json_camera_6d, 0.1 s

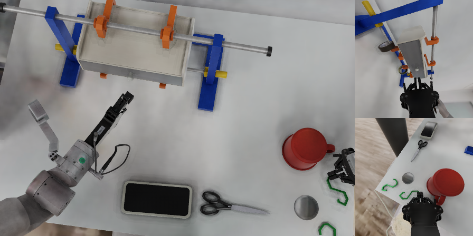R 363 132 1058, -61 41 68, -32 -91 26, 3. L -109 -43 998, 56 -77 31, 18 -26 -95, 6. Camera 1100, 0 -26 -97
{"right": {"position": [0.363, 0.132, 1.058], "rotation": [-0.727, 0.062, -0.684, -0.321, -0.911, 0.258], "gripper": 0.003}, "left": {"position": [-0.109, -0.043, 0.998], "rotation": [-0.807, -0.590, 0.009, 0.176, -0.255, -0.951], "gripper": 0.006}}

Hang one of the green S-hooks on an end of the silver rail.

{"right": {"position": [0.365, 0.112, 1.024], "rotation": [-0.723, 0.030, -0.691, -0.270, -0.932, 0.242], "gripper": 0.000}, "left": {"position": [-0.109, -0.042, 0.998], "rotation": [-0.807, -0.591, 0.011, 0.176, -0.258, -0.950], "gripper": 0.006}}
